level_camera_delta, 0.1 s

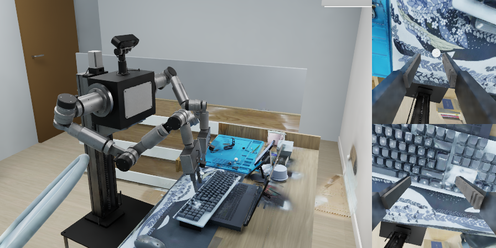R 50 706 1194, 21 98 -5, -24 1 -97, 67. L 88 754 1476, 1 100 0, -20 0 -98, 32. Base. Camera 809, 0 34 94, 100 0 0

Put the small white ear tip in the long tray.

R500500500500500500501 L499501498500500500499 B500500500
